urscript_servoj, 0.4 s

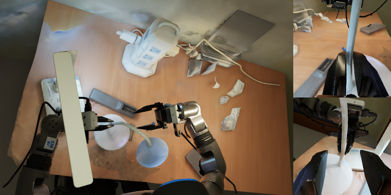R joints -40 -47 28 11 48 -11 78, 247 -43 189, -16 98 -13, 97 18 16, 41. L joints -27 41 -17 5 -34 -1 -70, 245 33 137, -1 -99 -11, -100 1 -3, 9. Camera 156 211 867, 21 -38 -90, -8 -93 37
servoj([-0.7029, -0.8222, 0.4897, 0.1878, 0.8331, -0.1978, 1.3573]) # right
rq_move(126) # right
servoj([-0.4720, 0.7228, -0.2934, 0.0927, -0.5930, -0.0104, -1.2273]) # left
rq_move(227) # left

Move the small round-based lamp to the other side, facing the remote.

servoj([-0.7096, -0.8573, 0.5356, 0.1932, 0.8701, -0.2264, 1.3425]) # right
rq_move(124) # right
servoj([-0.5139, 0.6993, -0.3220, 0.1124, -0.5741, -0.0075, -1.2381]) # left
rq_move(255) # left
